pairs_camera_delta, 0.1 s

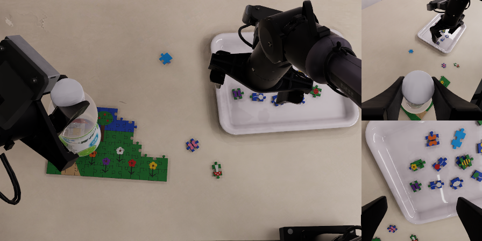R 119 -55 839, -10 27 96, 97 25 3, 100. L -142 -31 619, 50 -27 82, 65 74 -16, 40. Camera 836, 9 -27 -96

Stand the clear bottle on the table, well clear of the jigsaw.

R: position x=+0 y=+0 z=+0 rotation rx=+0.1 ry=+0.0 rz=+0.0 | L: position x=+0 y=+0 z=-1 rotation rx=+0.3 ry=+0.4 rz=-0.1 grip=-10
